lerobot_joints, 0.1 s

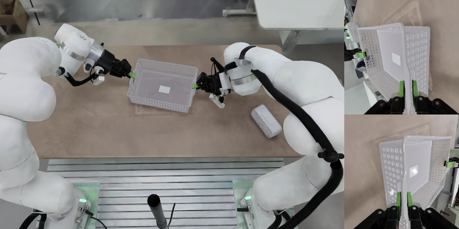R joints 13 -2 5 -144 84 139 143, 462 -135 76, 17 75 -64, 13 63 77, 10. L joints -15 16 6 -117 -58 113 -139, 525 147 73, -16 -75 -64, 14 62 -77, 13. Camera -173 -26 1063, 45 0 -89, -1 -100 0
{"right_j1.pos": 13.4, "right_j2.pos": -1.6, "right_j3.pos": 4.9, "right_j4.pos": -143.5, "right_j5.pos": 84.4, "right_j6.pos": 139.0, "right_j7.pos": 143.0, "right_grip.pos": 12, "left_j1.pos": -14.6, "left_j2.pos": 16.1, "left_j3.pos": 6.3, "left_j4.pos": -117.3, "left_j5.pos": -58.0, "left_j6.pos": 112.8, "left_j7.pos": -139.2, "left_grip.pos": 15}

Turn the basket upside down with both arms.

{"right_j1.pos": 12.3, "right_j2.pos": -2.6, "right_j3.pos": 3.5, "right_j4.pos": -143.7, "right_j5.pos": 85.8, "right_j6.pos": 134.1, "right_j7.pos": 141.0, "right_grip.pos": 0, "left_j1.pos": -13.1, "left_j2.pos": 15.5, "left_j3.pos": 6.6, "left_j4.pos": -117.3, "left_j5.pos": -60.7, "left_j6.pos": 108.8, "left_j7.pos": -138.0, "left_grip.pos": 0}
